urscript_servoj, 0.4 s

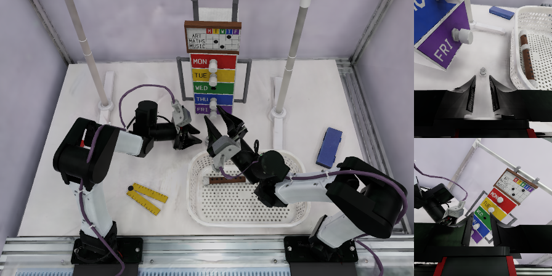R joints 54 86 28 82 9 -46, 283 -5 289, 66 64 40, 33 -72 61, 40. L joints -19 110 46 37 56 24, 356 47 66, 21 -94 -26, -98 -22 -1, 31. Camera -175 0 944, 51 2 -86, 0 -100 -2
servoj([0.9493, 1.4941, 0.4816, 1.4345, 0.1562, -0.7979]) # right
rq_move(142) # right
servoj([-0.3232, 1.9229, 0.8075, 0.6458, 0.9800, 0.4117]) # left
rq_move(165) # left

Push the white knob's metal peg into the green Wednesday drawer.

rq_move(140) # right
servoj([-0.3677, 1.9863, 0.8311, 0.7056, 0.9359, 0.3716]) # left
rq_move(164) # left
